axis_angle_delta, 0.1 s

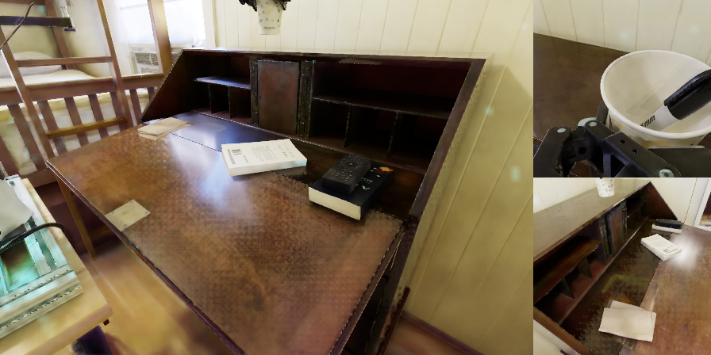R 751 -57 369, 84 34 -42, 38 -92 1, 79. Camera 71 -657 292, 65 59 -48, 67 -74 -1

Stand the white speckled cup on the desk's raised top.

position: 3.4 -2.8 -0.3; rotation: 0.13 -0.24 0.96 2.1; gripper: 7.9
